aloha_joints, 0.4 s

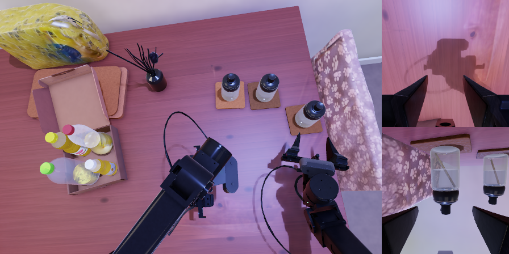R joints 11 98 37 45 21 7, 449 -275 110, 95 -17 -25, 18 98 2, 79. L joints -39 124 128 -93 2 50, 323 47 170, 1 -2 -100, -100 -4 -1, 50. Camera 298 -5 851, 25 12 -96, 1 -99 -12
[-0.684, 2.173, 2.242, -1.620, 0.026, 0.873, 0.56, 0.198, 1.717, 0.642, 0.793, 0.374, 0.118, 0.90]

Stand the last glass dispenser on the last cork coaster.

done
